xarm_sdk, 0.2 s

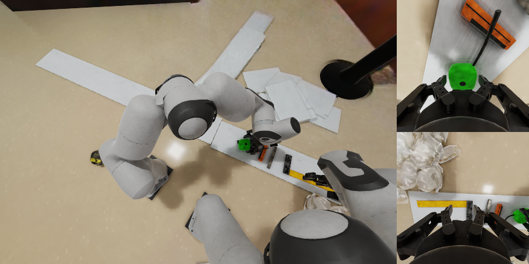R 395 -516 165, 1 0 -100, -18 98 0, 55. L 437 -190 37, -16 23 -96, -82 -58 0, 85. Camera 113 -41 830, 28 18 -94, 54 -84 0
right.set_servo_cartesian([394.8, -515.7, 164.7, -180.0, 0.3, -169.5])
right.set_gripper_position(552)
left.set_servo_cartesian([437.1, -189.7, 37.4, -179.8, 16.2, -54.6])
left.set_gripper_position(848)

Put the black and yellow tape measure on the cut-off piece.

right.set_servo_cartesian([394.7, -515.9, 164.8, -180.1, 0.2, -169.5])
right.set_gripper_position(553)
left.set_servo_cartesian([429.4, -167.5, 88.8, -180.0, 16.0, -53.2])
left.set_gripper_position(849)
